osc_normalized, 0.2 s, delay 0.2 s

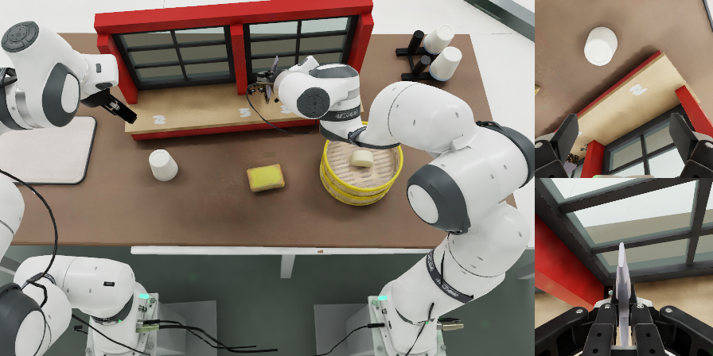R 593 -27 187, 74 26 -61, 11 -96 -27, 11. L 407 350 276, 20 -15 -97, 59 81 0, 88. Camera -175 -22 1135, 42 1 -91, 0 -100 -1

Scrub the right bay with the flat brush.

[0.010, 0.003, -0.046, 0.004, -0.026, -0.005, 0.99, 0.000, 0.000, 0.000, 0.000, 0.000, 0.000, -1.00]
